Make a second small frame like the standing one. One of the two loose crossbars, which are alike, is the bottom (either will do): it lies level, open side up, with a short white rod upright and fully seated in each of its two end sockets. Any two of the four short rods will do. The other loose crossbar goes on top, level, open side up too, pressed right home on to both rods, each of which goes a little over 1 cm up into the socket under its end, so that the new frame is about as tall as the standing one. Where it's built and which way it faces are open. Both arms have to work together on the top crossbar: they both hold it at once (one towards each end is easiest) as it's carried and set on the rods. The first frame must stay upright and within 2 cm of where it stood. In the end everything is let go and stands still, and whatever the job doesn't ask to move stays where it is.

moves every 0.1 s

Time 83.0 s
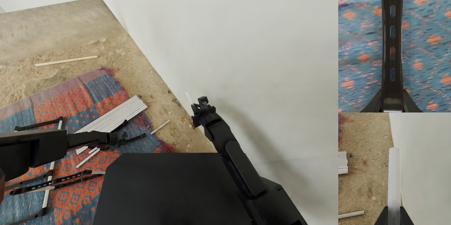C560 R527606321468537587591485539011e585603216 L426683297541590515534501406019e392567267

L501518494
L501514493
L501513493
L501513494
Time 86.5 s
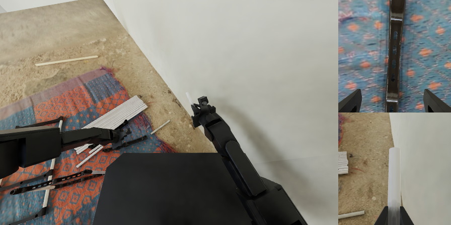C560 R527606321468537587591485539011e585603216 L432675298533594512539498408066e389563267

L543481525501496499505
L534484520502498498500
L534483523503498498509
L532483524501495501509
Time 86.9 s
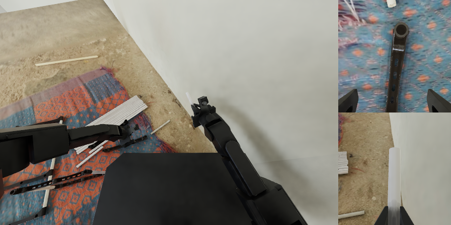C560 R527606321468537587591485539011e585603216 L442673302529595513544498410073e392565269

L542480527501495499506
L538481523503498497500
L534481522502498498509
L530483522500496501509
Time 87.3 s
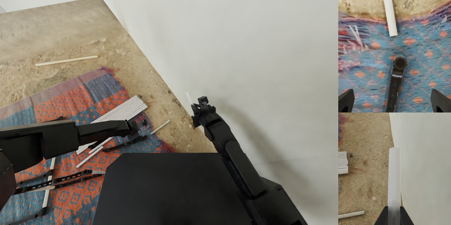C560 R527606321468537587591485539011e585603216 L453670307526596513549498413081e396567272

L540479528502495500506
L537480524503498497500
L535481520502498497509
L529483521500495501509
